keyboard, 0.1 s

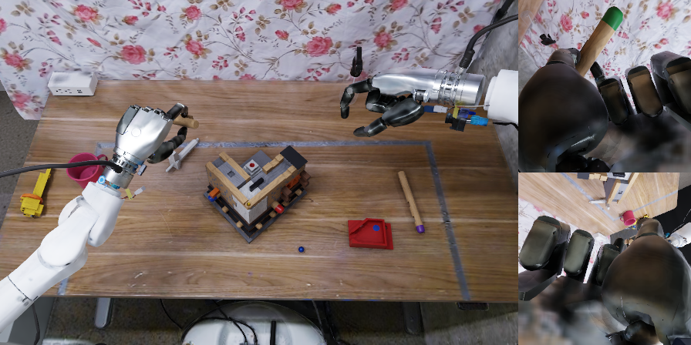R 170 584 431, -64 72 -27, 43 4 -90, 30, tips 1 -151 239, 2 -190 240, 9 -150 145, 31 -152 139, 49 -153 126. L -163 696 516, 43 60 68, 4 -76 64, 18, tips -31 157 224, -30 186 222, -17 159 128, 3 163 122, 21 171 111. Camera 1041, 0 87 49, 100 0 0

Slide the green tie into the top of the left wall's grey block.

R> d12 f6 s3 e1 z2 L> a2 f5 w2 k3 j1 x18
